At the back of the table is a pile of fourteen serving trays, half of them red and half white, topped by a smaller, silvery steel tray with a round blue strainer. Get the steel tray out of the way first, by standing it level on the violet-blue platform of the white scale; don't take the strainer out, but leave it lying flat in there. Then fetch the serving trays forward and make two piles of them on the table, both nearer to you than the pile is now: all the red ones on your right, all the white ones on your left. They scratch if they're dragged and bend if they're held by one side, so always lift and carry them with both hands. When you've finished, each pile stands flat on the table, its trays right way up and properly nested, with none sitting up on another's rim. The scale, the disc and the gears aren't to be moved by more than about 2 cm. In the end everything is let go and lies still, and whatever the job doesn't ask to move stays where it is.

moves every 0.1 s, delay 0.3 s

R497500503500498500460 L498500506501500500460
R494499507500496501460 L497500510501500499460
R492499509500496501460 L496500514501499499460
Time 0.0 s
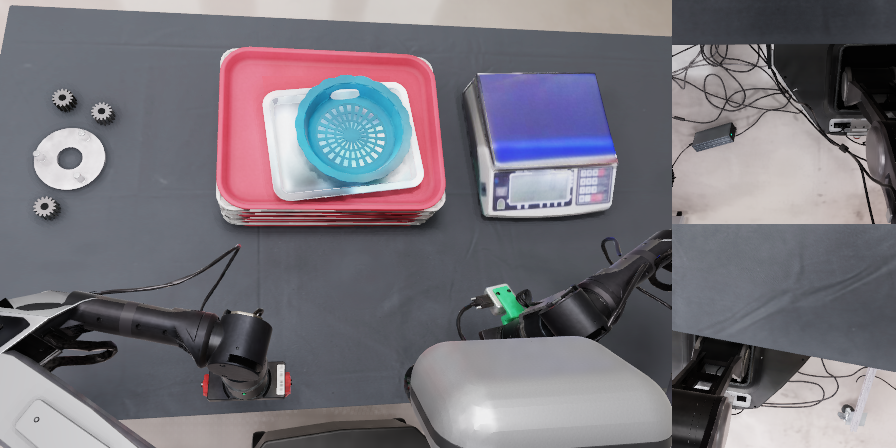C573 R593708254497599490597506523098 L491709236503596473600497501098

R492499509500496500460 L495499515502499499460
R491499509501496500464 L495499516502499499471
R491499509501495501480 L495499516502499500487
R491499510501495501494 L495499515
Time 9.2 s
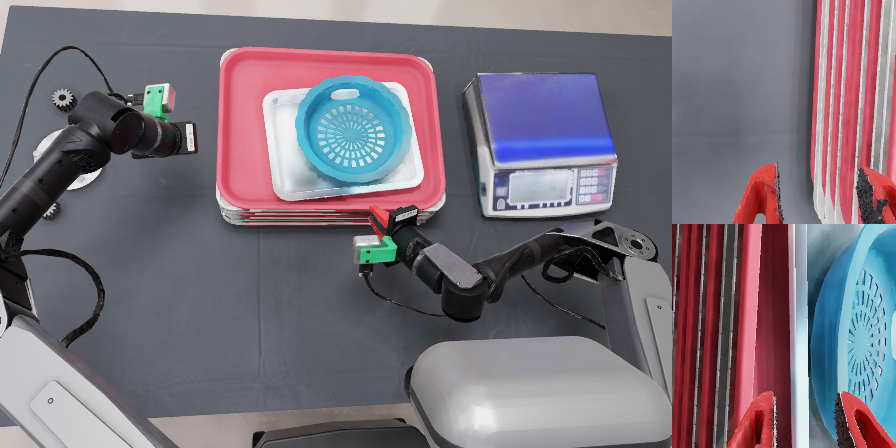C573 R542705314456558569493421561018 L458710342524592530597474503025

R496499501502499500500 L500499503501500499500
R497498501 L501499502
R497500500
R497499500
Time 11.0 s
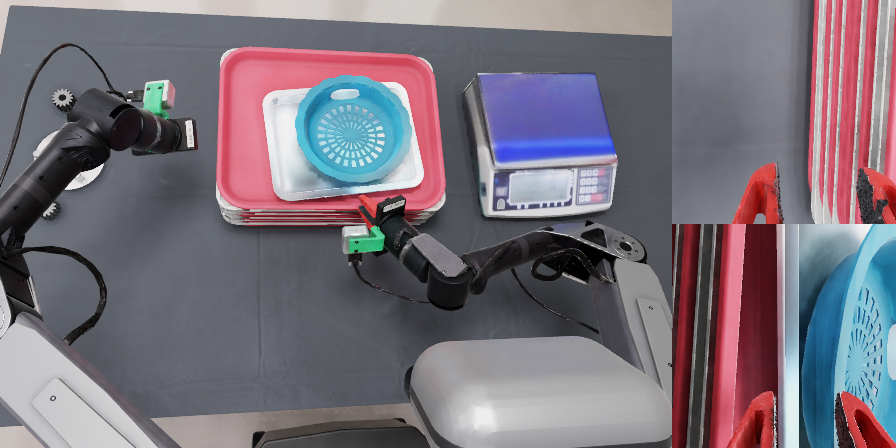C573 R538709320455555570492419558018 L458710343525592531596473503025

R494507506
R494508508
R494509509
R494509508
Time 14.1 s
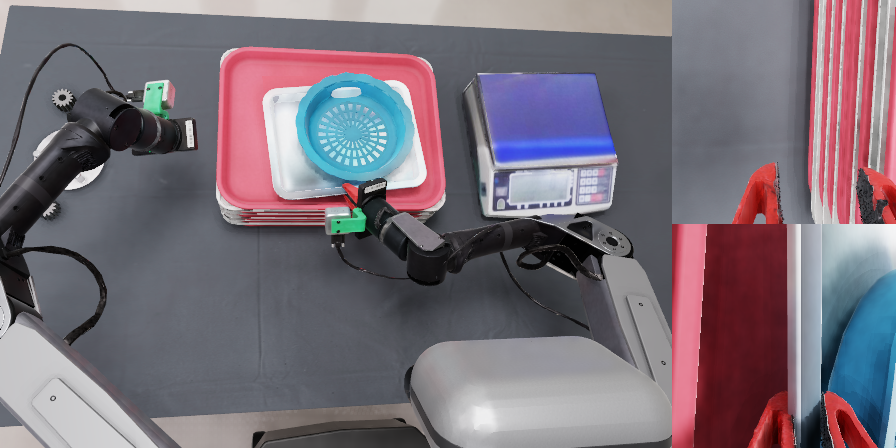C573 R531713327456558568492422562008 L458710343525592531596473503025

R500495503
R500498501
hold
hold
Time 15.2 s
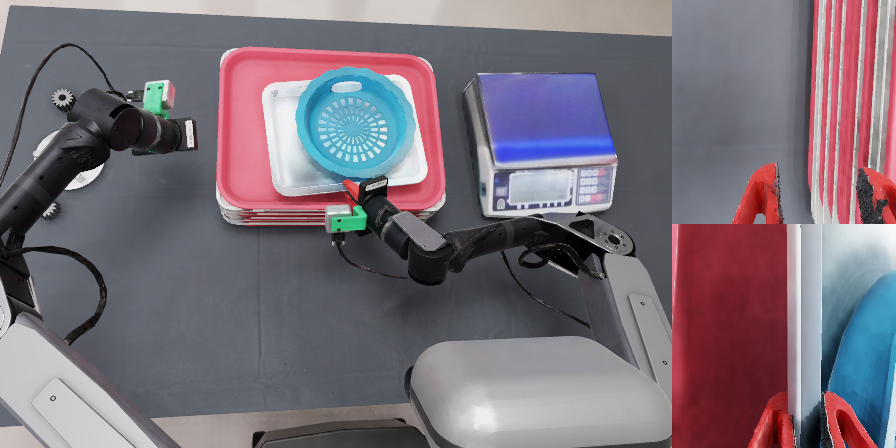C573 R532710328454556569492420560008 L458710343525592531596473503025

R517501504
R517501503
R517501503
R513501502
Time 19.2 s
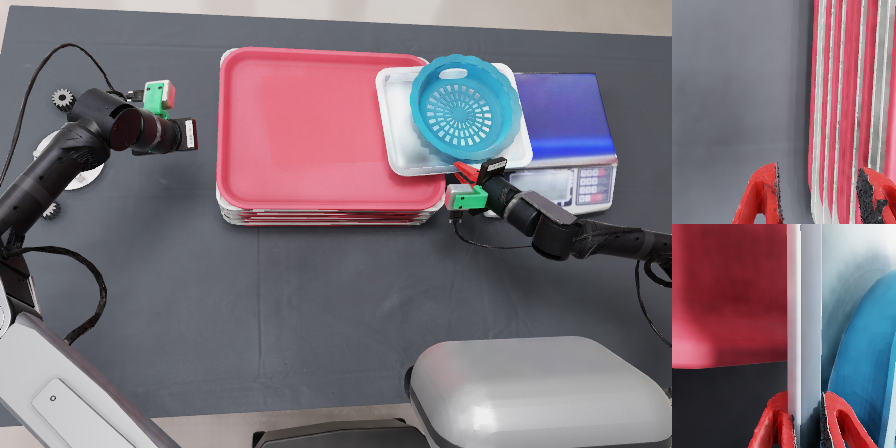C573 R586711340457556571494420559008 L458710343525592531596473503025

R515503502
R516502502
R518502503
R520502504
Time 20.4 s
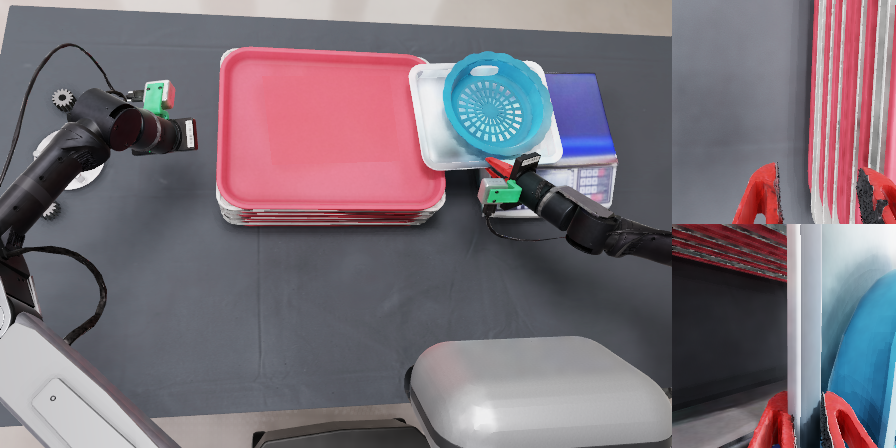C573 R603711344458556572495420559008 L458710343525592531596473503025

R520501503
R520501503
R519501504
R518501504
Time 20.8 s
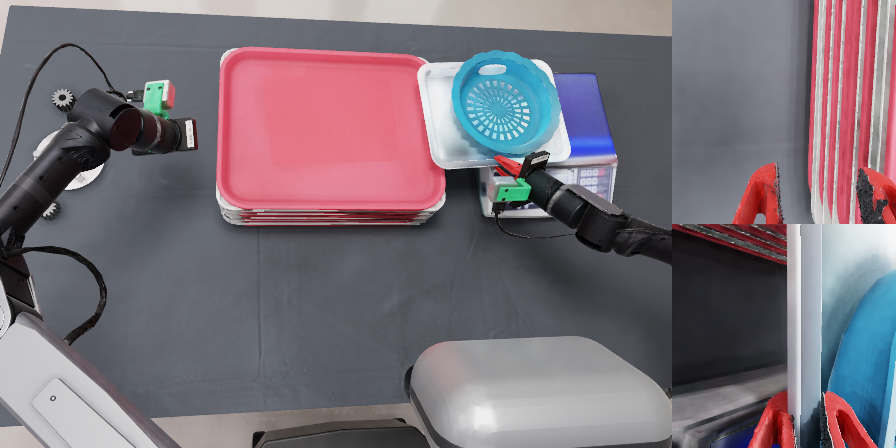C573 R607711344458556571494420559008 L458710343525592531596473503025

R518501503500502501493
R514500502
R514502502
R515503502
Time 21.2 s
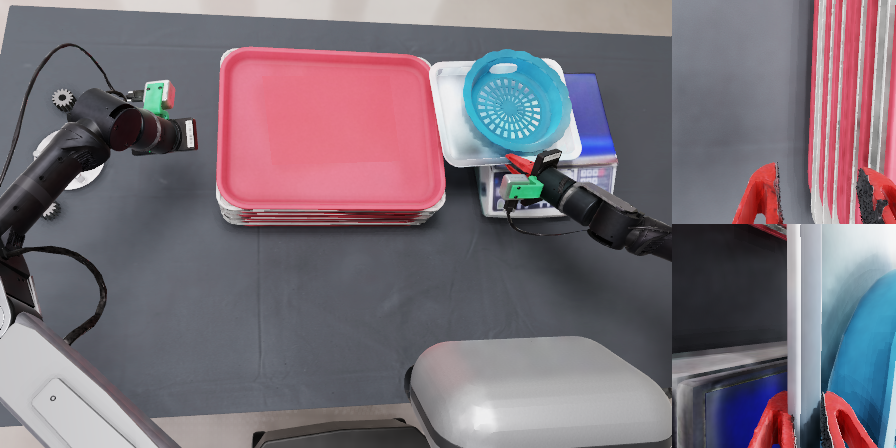C573 R613712346459556572495420559008 L458710343525592531596473503025

R518504502
R519506502
R519506501
R518505501
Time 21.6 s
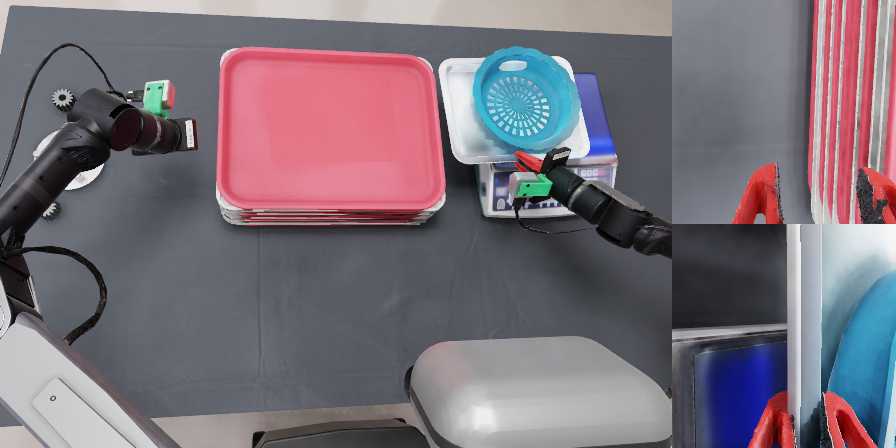C573 R618711347459555572495419559008 L458710343525592531596473503025

R518505501
R519505502
R514504501
R514504501
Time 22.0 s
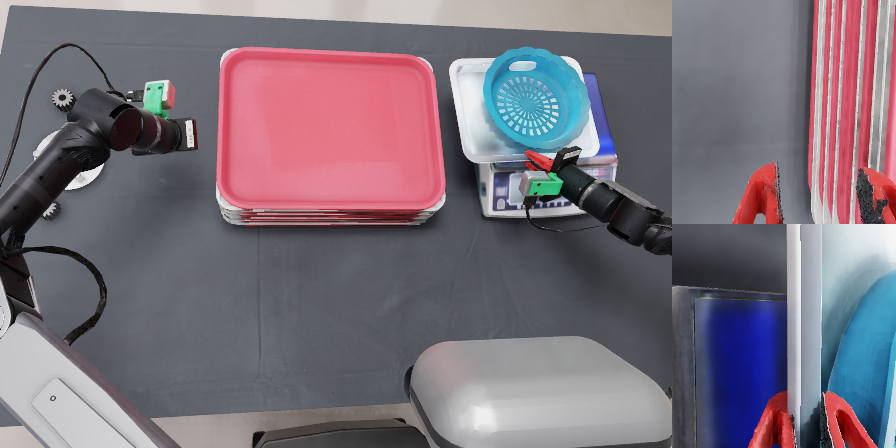C573 R624713349459555572495419559008 L458710343525592531596473503025

R514503501
R517504501
R519504501
R519504501
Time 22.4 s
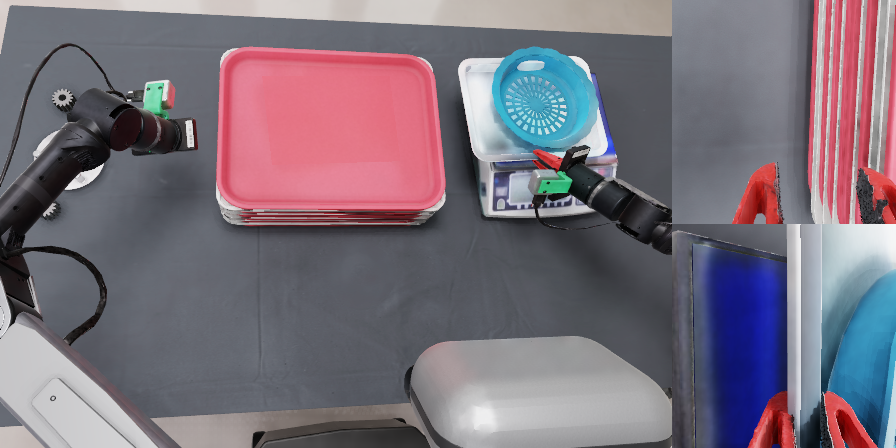C573 R629714350459556572494419559008 L458710343525592531596473503025

R517504502
R516503502
R515503501
R513502501
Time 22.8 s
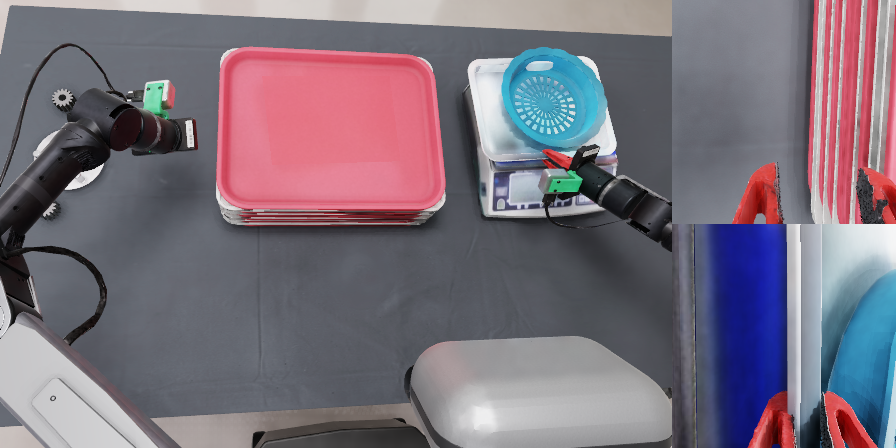C573 R635715351459556572494420559008 L458710343525592531596473503025

R512502501
R511503501
R510503501
R510502501
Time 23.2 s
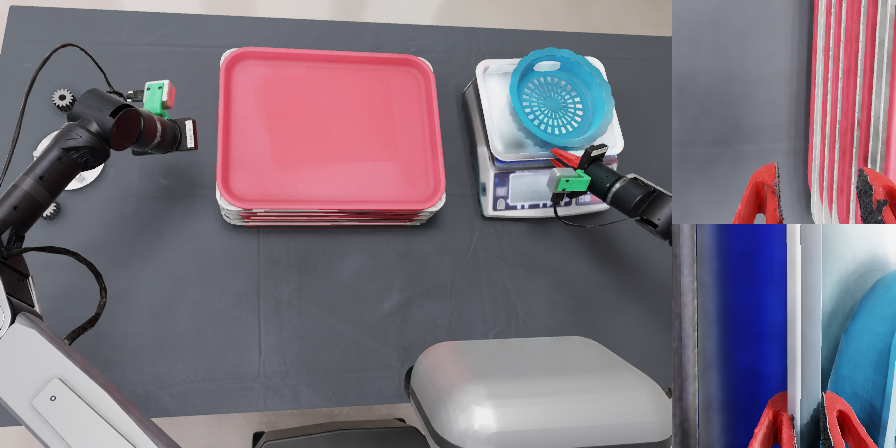C573 R639716352460556572494420559008 L458710343525592531596473503025

R508501501
R506502501
R504504500
R503505500
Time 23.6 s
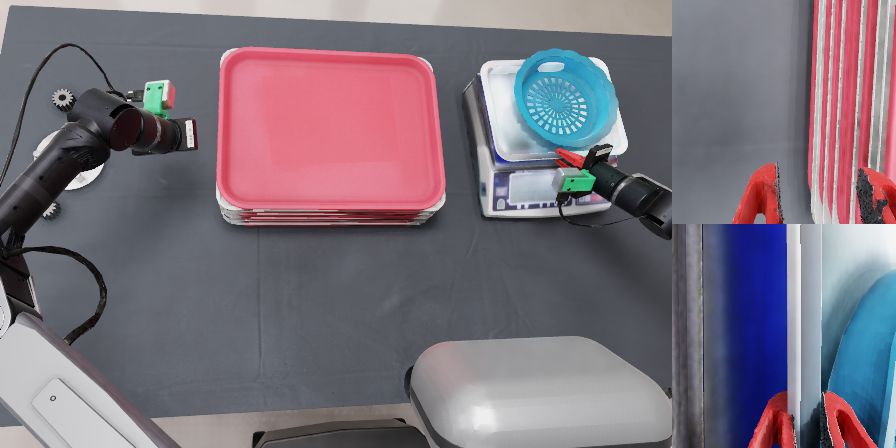C573 R642717352460557572494420560008 L458710343525592531596473503025

R502504500
R502503500
R501502500
R500503501
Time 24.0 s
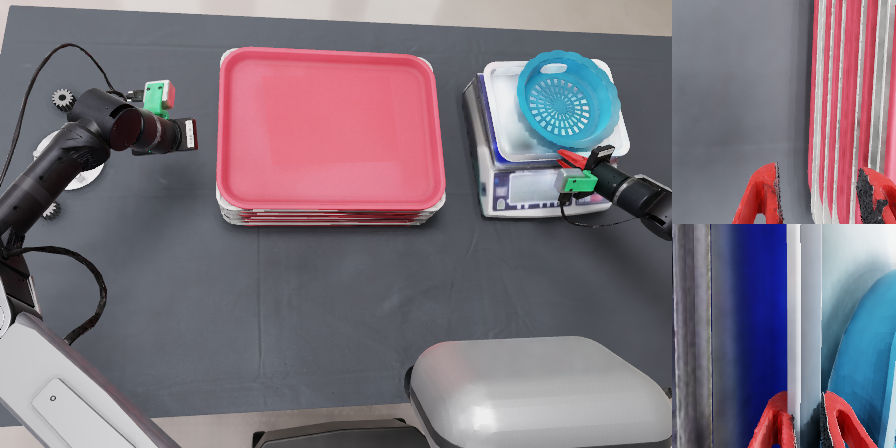C573 R644718352460557572494420560008 L458710343525592531596473503025

R499503501
R499503500
R498502500
R499502501
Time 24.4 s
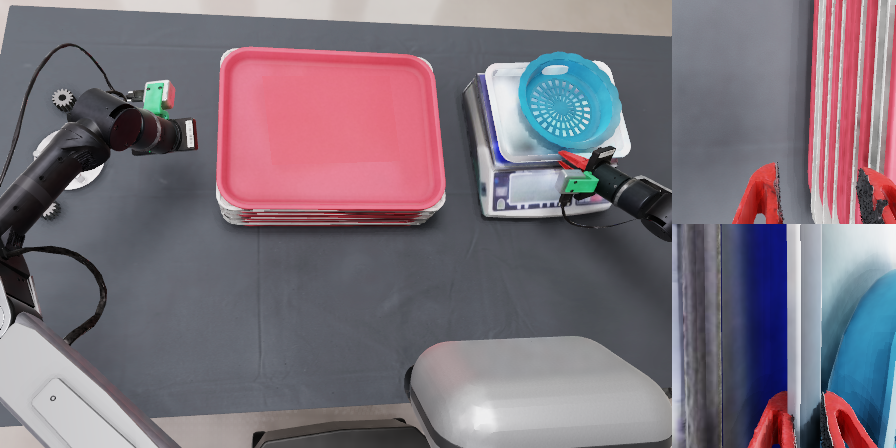C573 R646720352461557572494420560008 L458710343525592531596473503025

R499502501
R499502500
R498502500
R499502501
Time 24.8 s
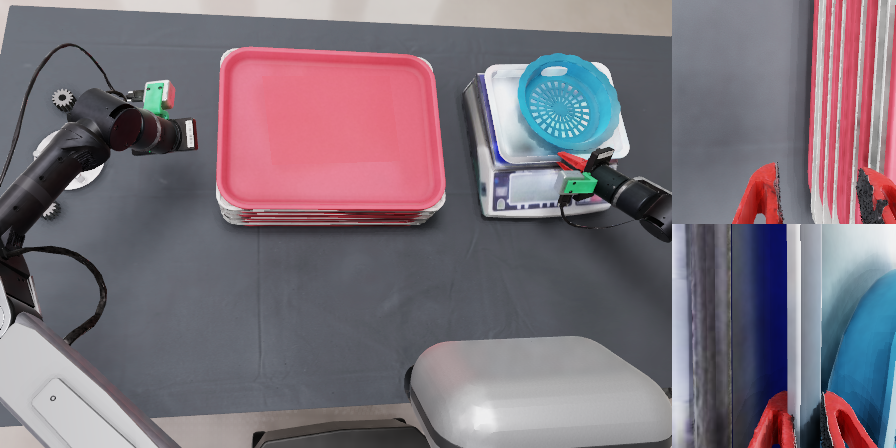C573 R646721352461557572494420560008 L458710343525592531596473503025

R499502501
R499502501
R499502500
hold
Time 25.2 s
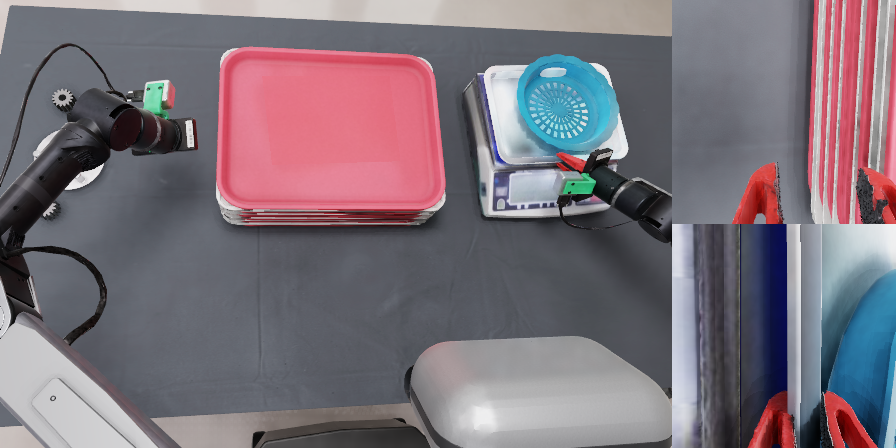C573 R645722352461557572494420560008 L458710343525592531596473503025

R499501500500501502514
R499501500500501502510
R499502499499501503507
R501505498498502502500
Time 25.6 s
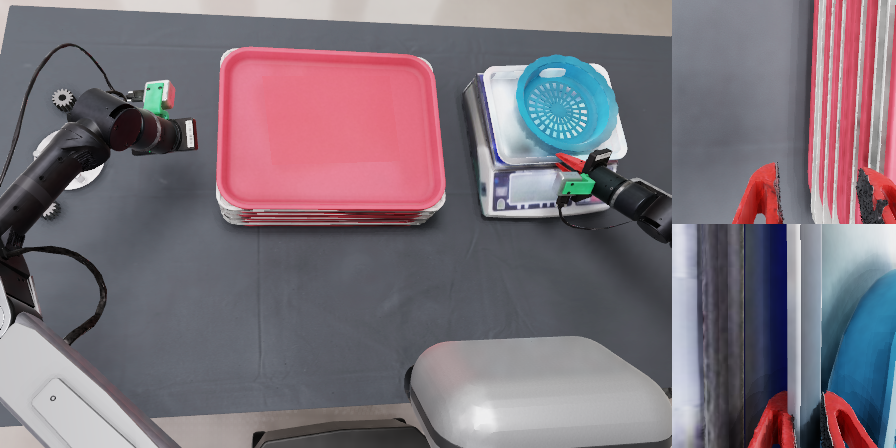C573 R645722353461556573493419559010 L458710343525592531596473503025

R502505498
R501504498
R501504498
R501503499
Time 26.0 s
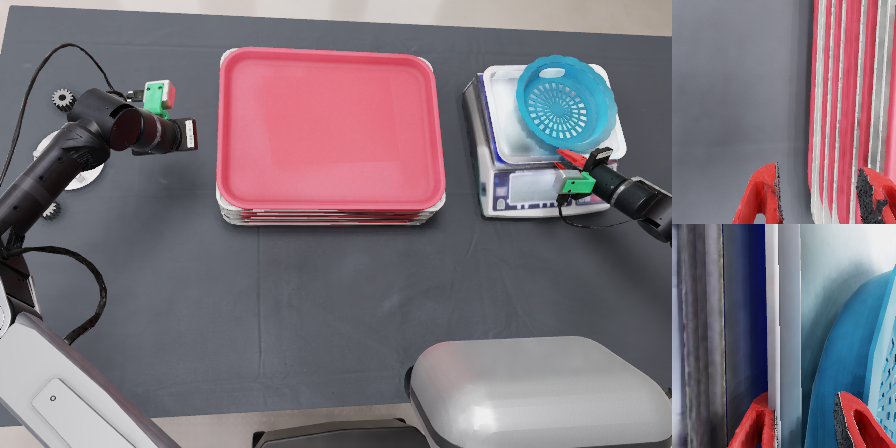C573 R645721353459555573496419558017 L458710343525592531596473503025

R500502499
hold
hold
hold
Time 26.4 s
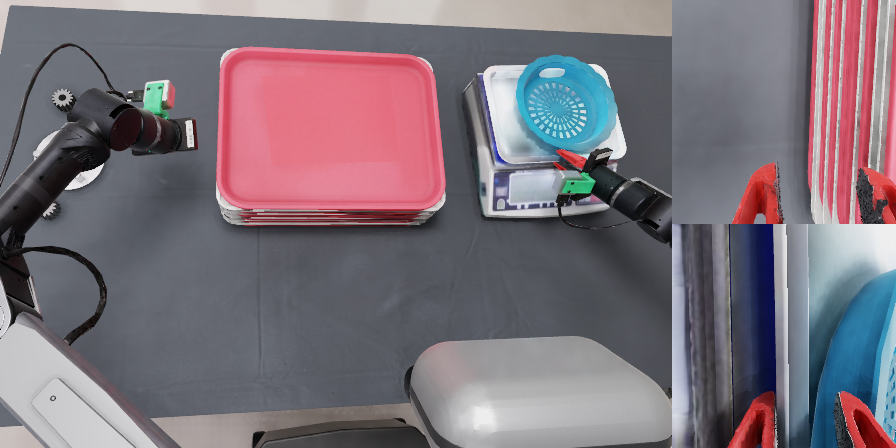C573 R645721353460555573496419559017 L458710343525592531596473503025

hold
R502496496500500500508 L501500501
R504492492500500500508 L502501503
R505489489500500500505 L503501504500500499500
R510487489 L505501504
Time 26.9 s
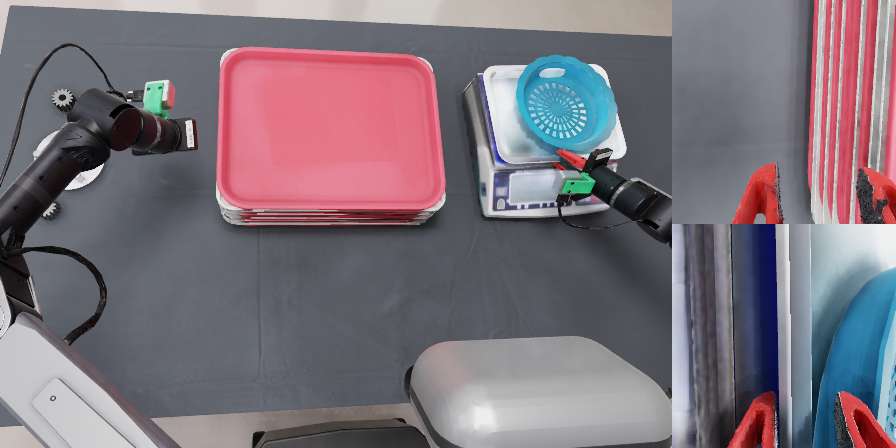C573 R645721353460555573496419559019 L458710343525592531596473503025

R510486490 L505501504500501498500
R508489493 L504501503
R505488497 L503501503
R502485498500501501500 L505501504
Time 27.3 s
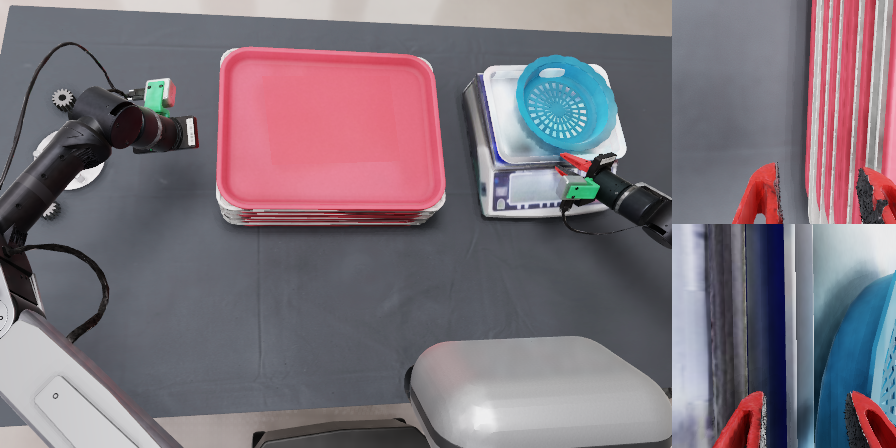C573 R645719349459556572496420560024 L459710345526592531596472503025

R500482499 L505501505500500499500
R498483501499501502500 L506501505
R495484503498502502500 L505502504500500498500
R490488505496504504500 L505502504
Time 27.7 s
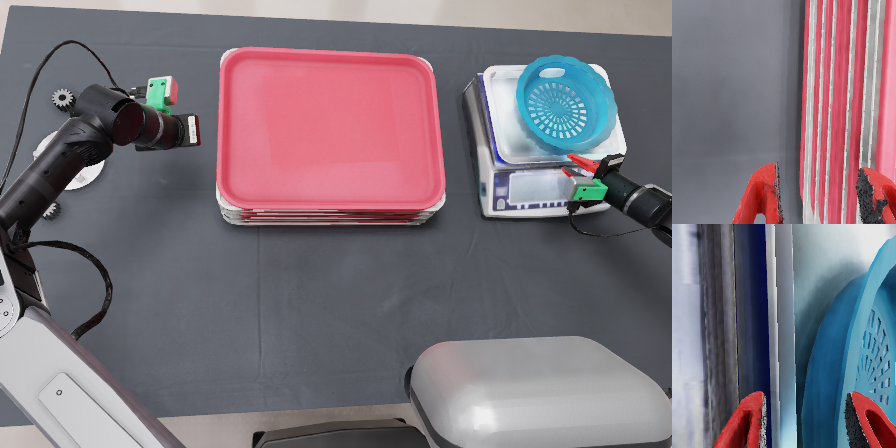C573 R646715347459556572497420560024 L460710346527591531596471502025

R486491506495505506500 L505502504500500498500
R484494507495504506500 L505501505500501498500
R481495507495504506500 L505501505499501498500
R487496505497502504500 L504501503
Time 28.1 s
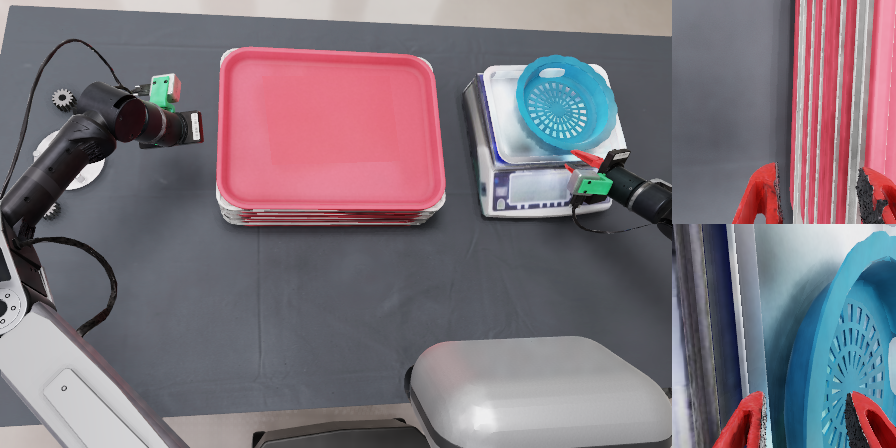C573 R645712348461559571503424564024 L461711347528591531595469503025

R486495505496502504500 L504501502
R486496505493505506500 L504501503500500498500
R483495507493507507500 L505501504
R486495506496504505500 L503501503
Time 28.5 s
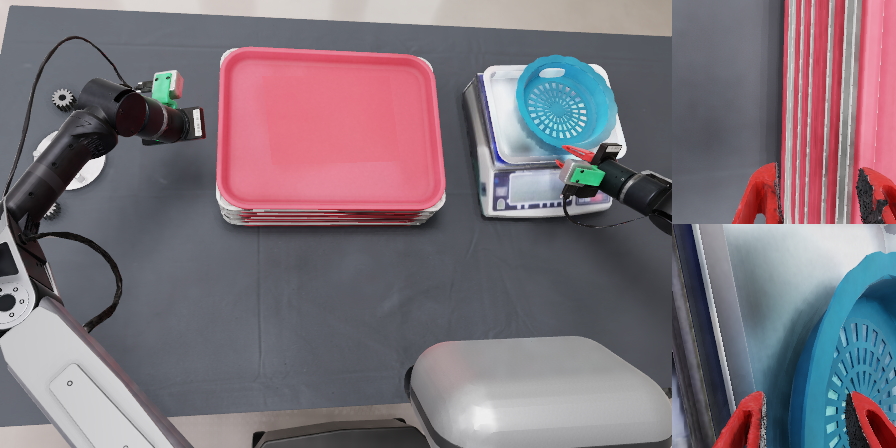C573 R640711349461562568513430570024 L462711349531590531594467502025

R487496505496504505500 L504501503500500499500
R486497505493507506500 L504501504500500498500
R484497506492507507500 L505501504
R482495507492507507500 L505501504499501498500
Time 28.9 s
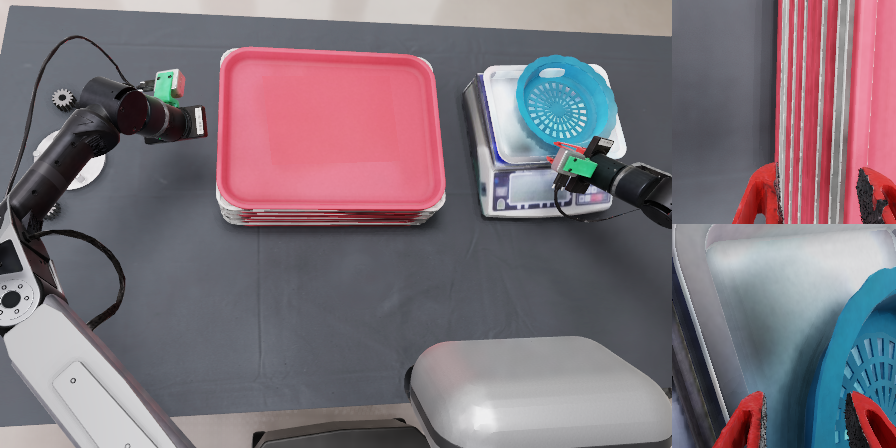C573 R635711350462565566524438575024 L463711350532590530594466503025

R484496508492509508500 L505501504
R486495507494507506500 L504501504
R485496506493507506500 L505501503500500498500
R485497506491509507500 L505502503
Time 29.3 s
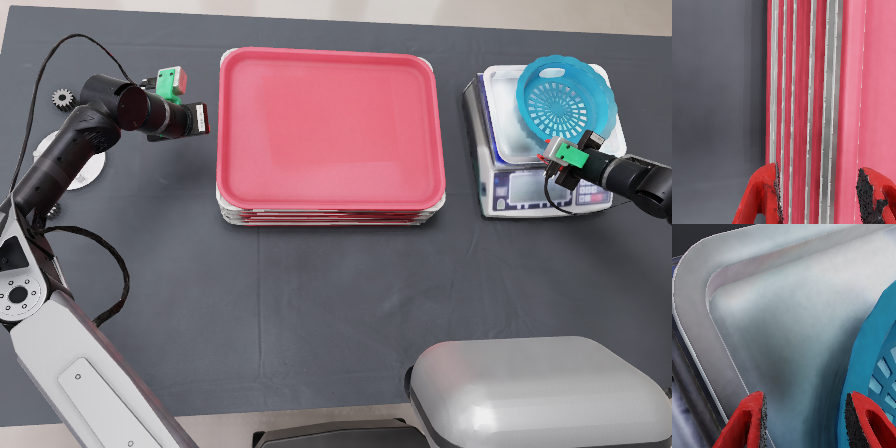C573 R630711352464570562539451578024 L464711352534589530593463502025

R486496506493507506500 L503502503
R485496507493508506500 L504501503500500498500
R485496507491510507500 L505500504
R487496506494507505500 L503501503
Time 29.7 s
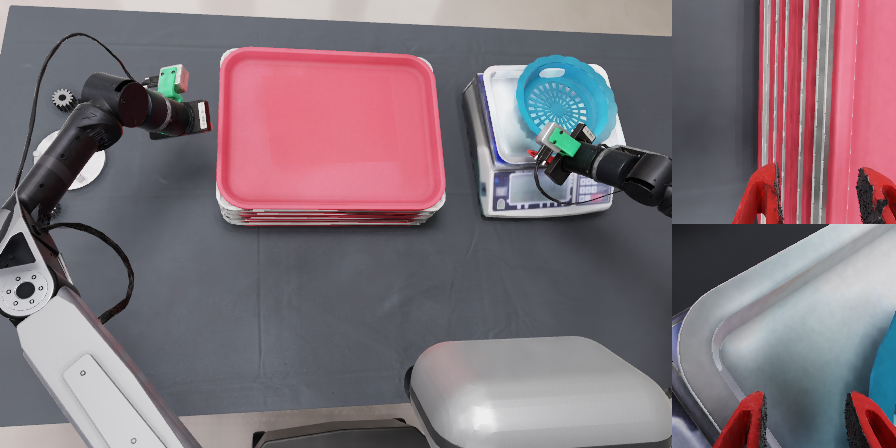C573 R625711353464574557551464578024 L465712353536589530592462502025

R486495506494507505500 L504501503500501499500
R486497506492510506500 L505501504500501498500
R487496506493508505500 L504501504
R485496506493508505500 L504501504499500499500
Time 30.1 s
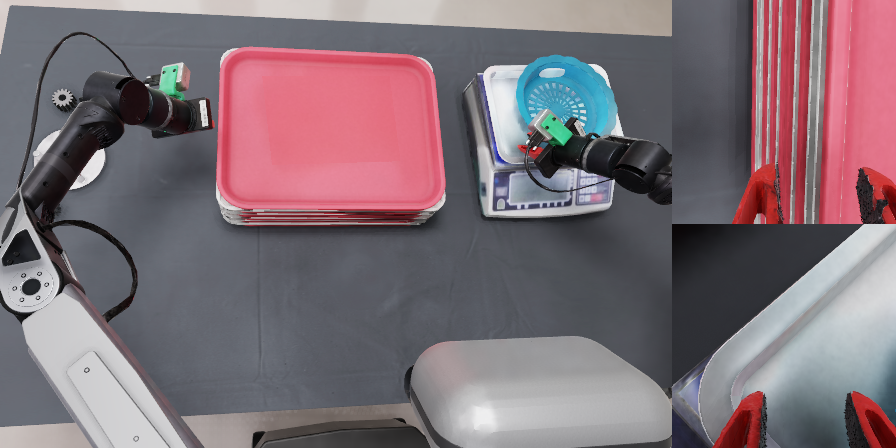C573 R621711354466578553563477574024 L466712354537588530592460502025

R485496506492511506500 L504501504499500498500
R487496506494508504500 L504501503
R485496506494507504500 L505502502
R485497506492510505500 L505502503
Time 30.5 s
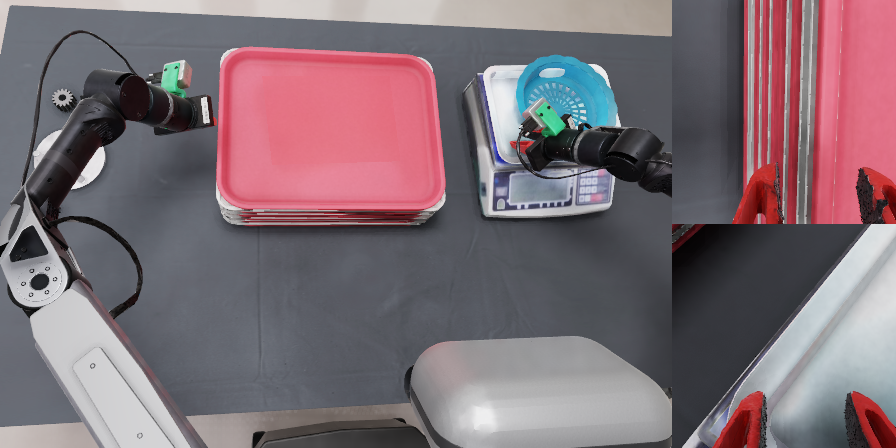C573 R617711356468581549574489567024 L467712355539587530591458502025

R486497505493509504500 L504501503500500499500
R484496505494509504500 L504501503
R484496506493511505500 L504501503500501498500
R486496506494509504500 L504501503
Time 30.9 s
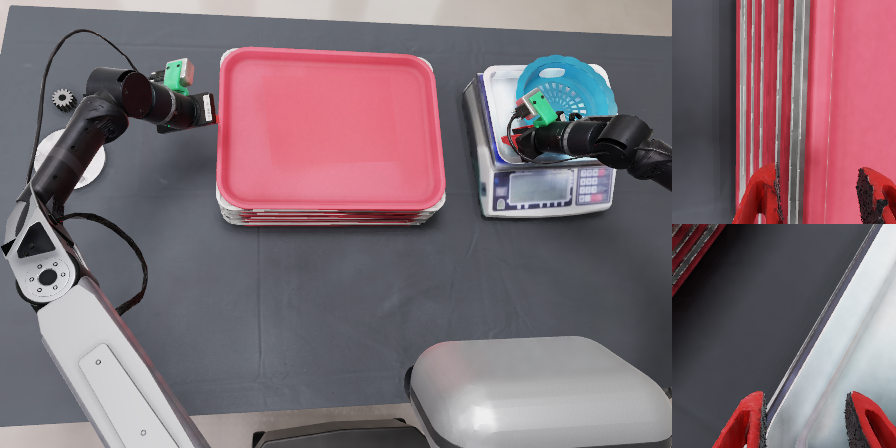C573 R612711357469584545582500557024 L468712356540587530590457502025

R485496506494508503500 L504502503
R484497506493510504500 L505502503499500499500
R484497506493509504500 L505501503
R484496505494508503500 L505501503
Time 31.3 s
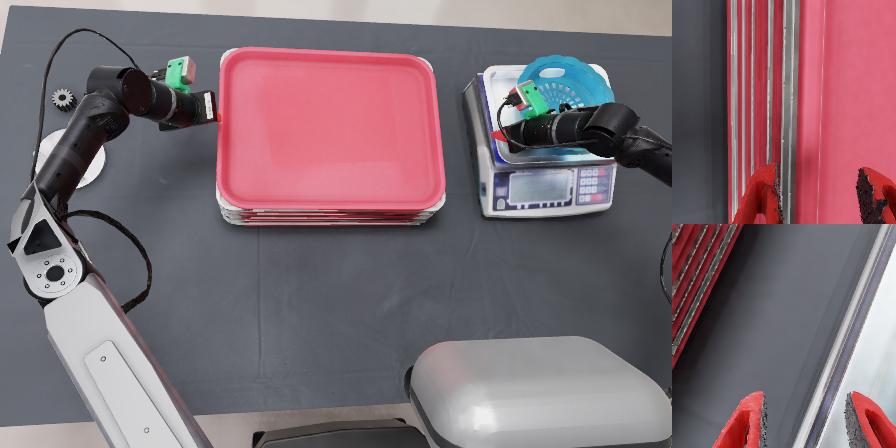C573 R607711359471587540590510542024 L469713358542586530590456502025

R485496505495509502500 L504502502
R485496505495508502500 L504502502500500499500
R486497505495506503500 L503502501
R487497505496506502500 L503503501
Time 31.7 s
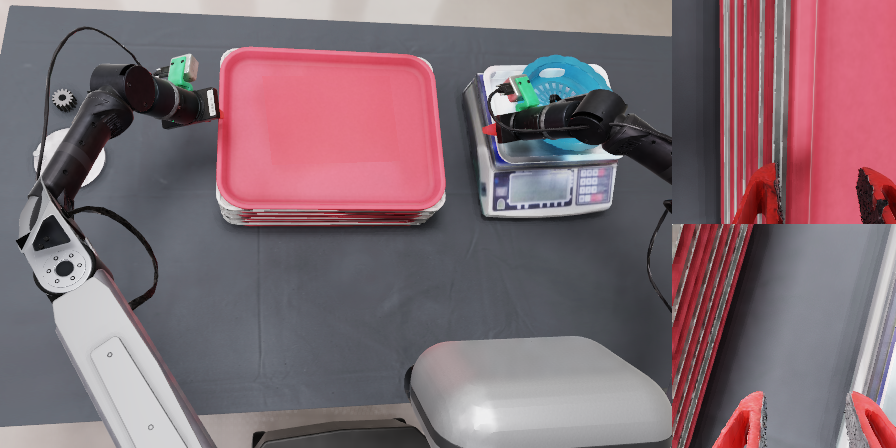C573 R603711360473590535595517528024 L470713359542586530589455502025

R489497504497505501500 L502503501
R489497504498504501500 L502502501
R490497504498504502500 L502502501499501499500
R492497503498504501500 L502502501
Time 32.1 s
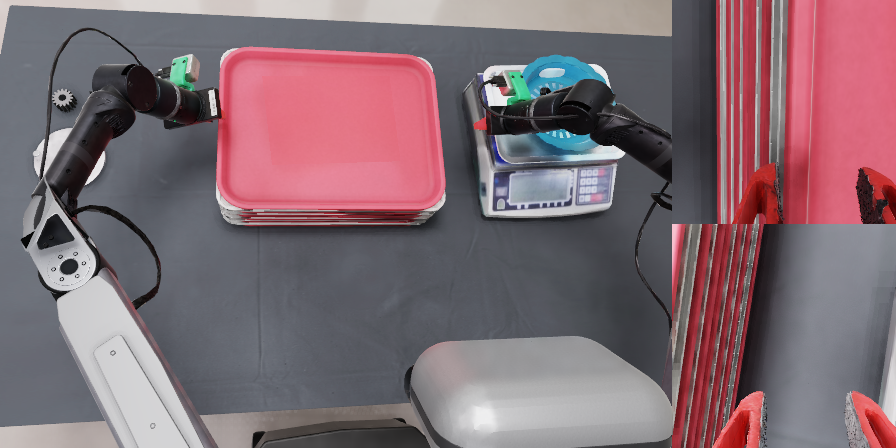C573 R598711361475591532596520518024 L471714359543585529589455502025

R493497503498504501500 L502502500
R493497503498503501500 L503502499
R494497502498502501500 L502502500
R494497502498502501500 L502501500
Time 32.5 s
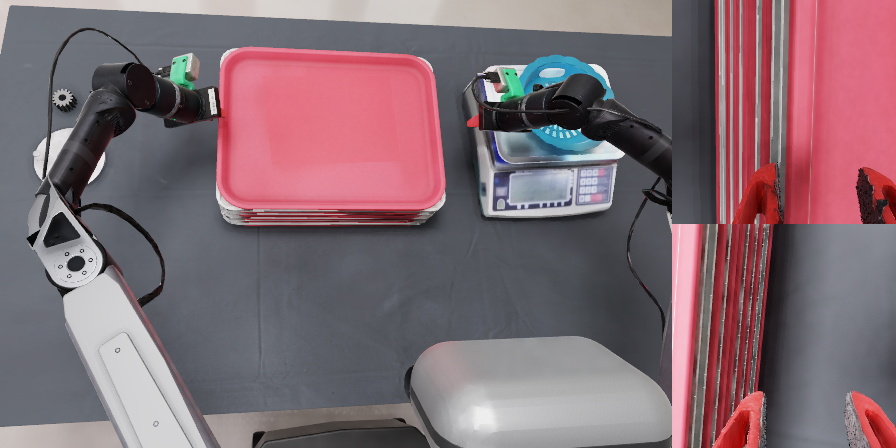C573 R595711362475592531597522512024 L471714360544585529589454502025

R496497502 L502501500
R496497502500502501500
R497497502 L501501499
R497497502499501500500 L501502499
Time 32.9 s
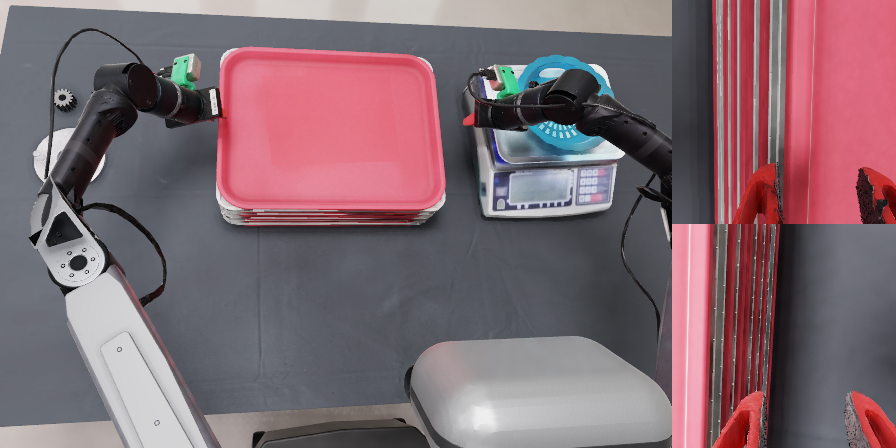C573 R594711362475593529597523509024 L471715360544585529589454502025

R496497502
R496497502500501501500
R496497502500502501500 L500501501
R497497502
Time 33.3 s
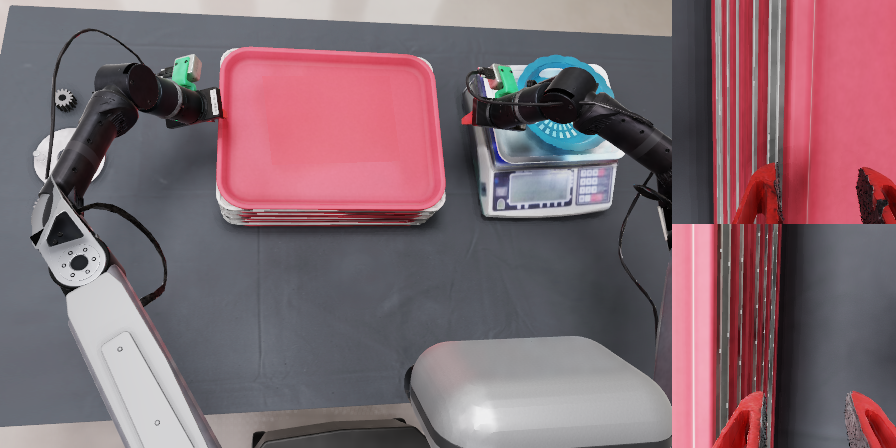C573 R593711363476593528597523507024 L472715360544585529589454502025

R496497502499501501500
R497497502 L500501500
R497497502
R497497502500501500500
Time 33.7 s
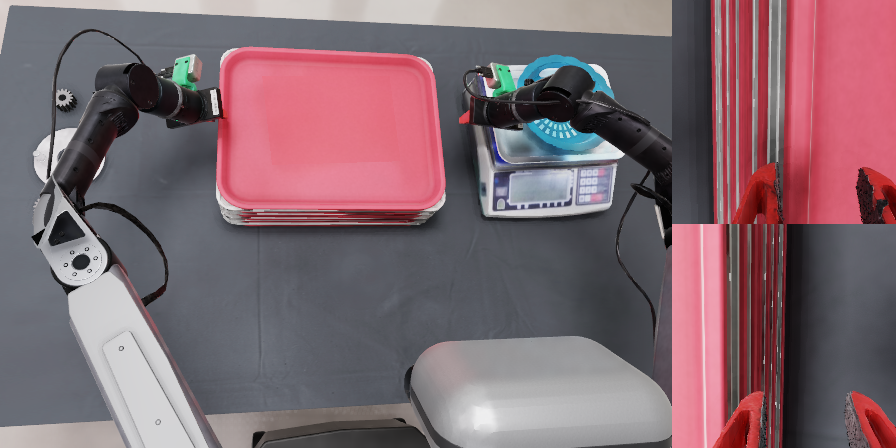C573 R592711363476593528597524505024 L472715360544585529589454502025

R497497502499502500500 L500501500
R497497502
R497497502
R499498501
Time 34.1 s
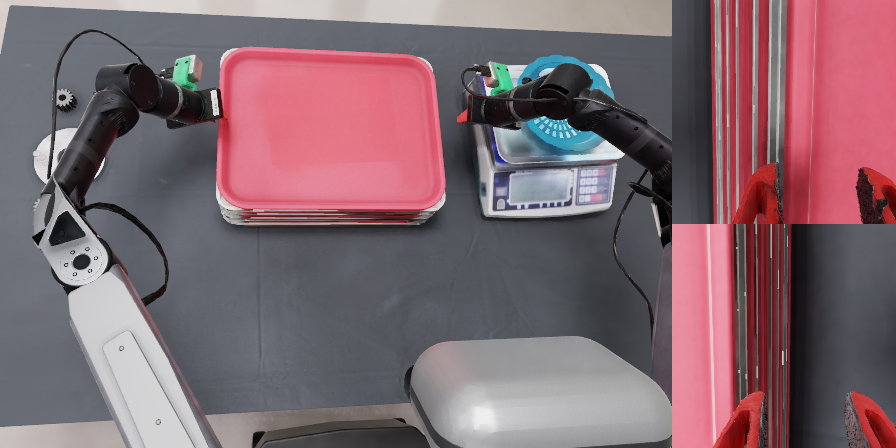C573 R591711363476593527597524503024 L472715360544585529589454502025

R500498501
R500498501
R500497501
R500498500
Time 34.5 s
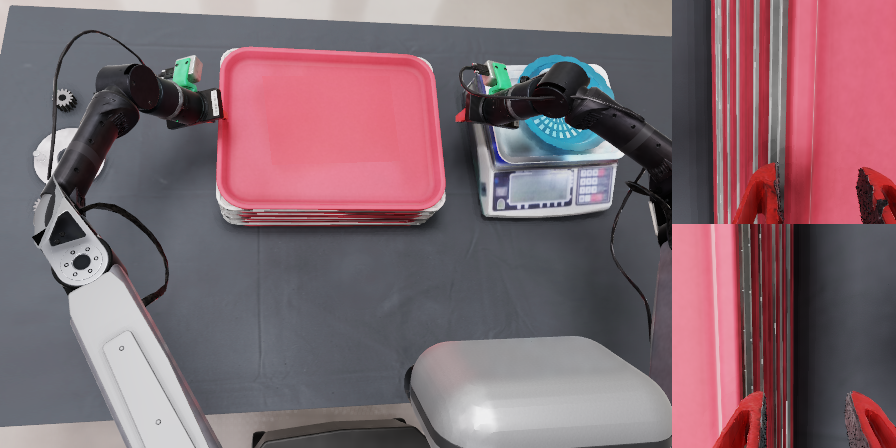C573 R590710364476593527597524502024 L472716360544585528589454502025

hold
hold
hold
R495502500500500498500 L500501500
R490504500500500495500 L500503500
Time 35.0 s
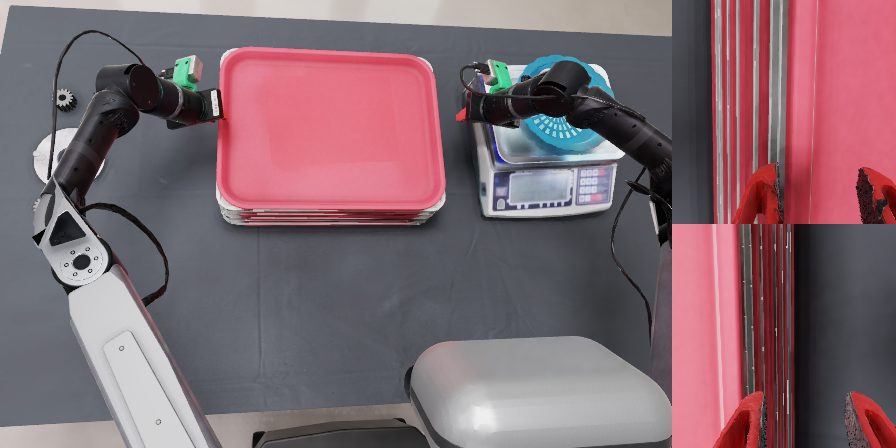C573 R590710364476593527597524502024 L472716360544585528589454502025

R484505500500499494500 L500503500
R482506500500499495500 L499503500
R485506500500499495500 L499502500
R487505500500499495500 L499502500
R488506499500500496500 L499502500
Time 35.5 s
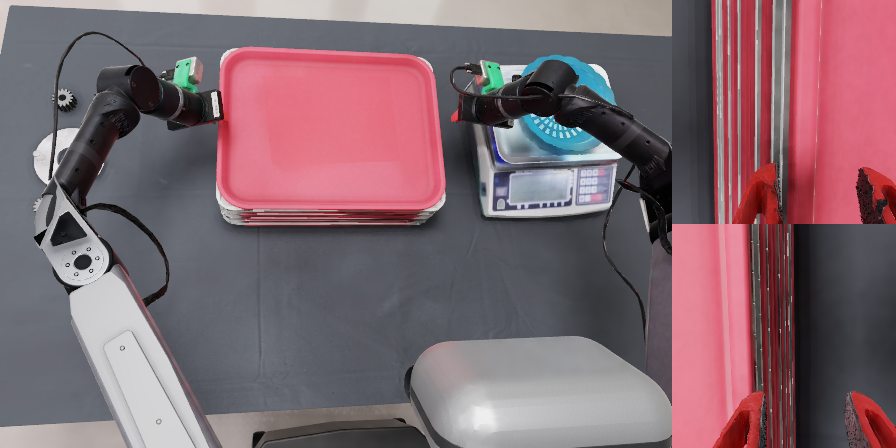C573 R586711364482595527598518501024 L472717360544585528589454502025

R489506499500500496500 L499502500
R491506499500499496500 L500502500
R492506500500499497500
R492506499500499497500 L500502501
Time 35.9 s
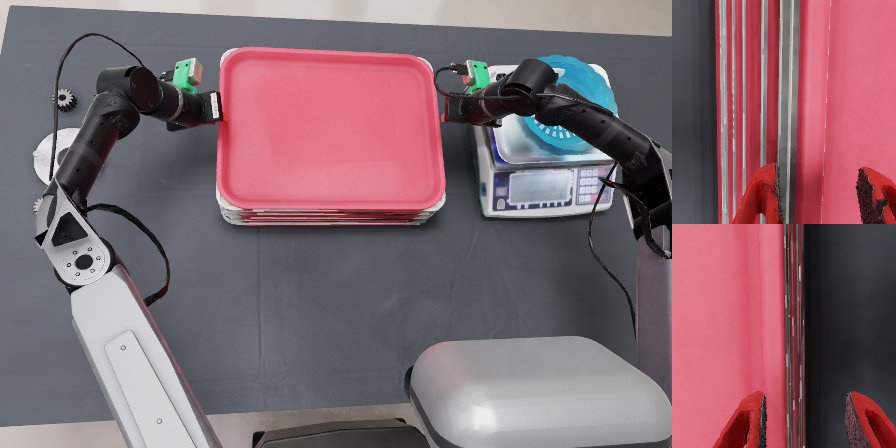C573 R583712364488595528599512501024 L471717360544585528589454502025

R494506499
R495506499500500498500
R498507500500500497500 L500501501
R499507499
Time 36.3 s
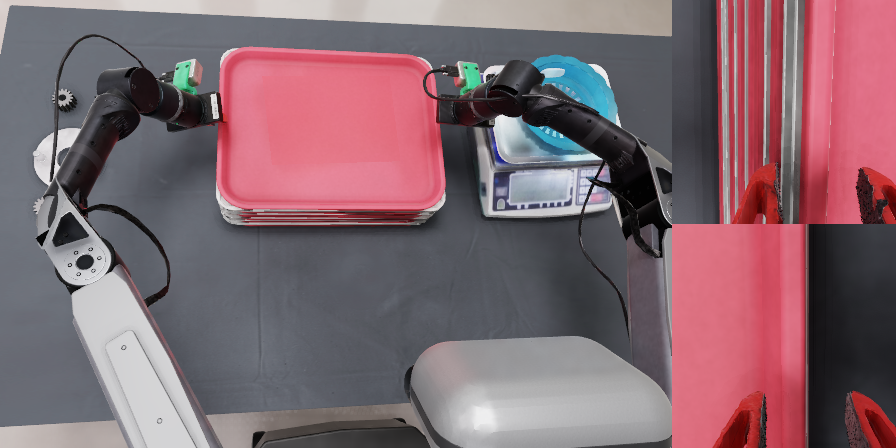C573 R581713364491596528600509502024 L471718360544585528589454502025

R498507499 L500501500
R499507499500500498500
R500506500
R499506499 L499501500
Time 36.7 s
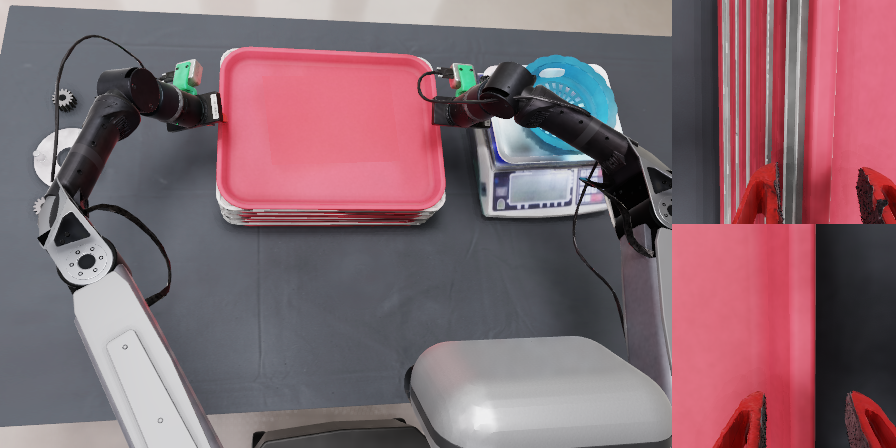C573 R580714364493596528600506502024 L471718360544585528589454502025

R499505499499500498500
R500505500
R498505500 L500501500
R498505499500499499500
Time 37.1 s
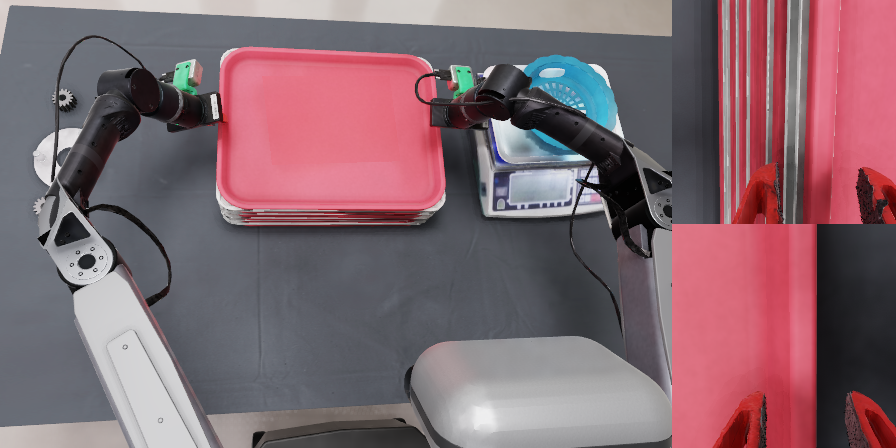C573 R580716364495596528600504502024 L471719360544585528589454502025

R499506499
R500505500500499498500
R500505500 L500501500
R499505499
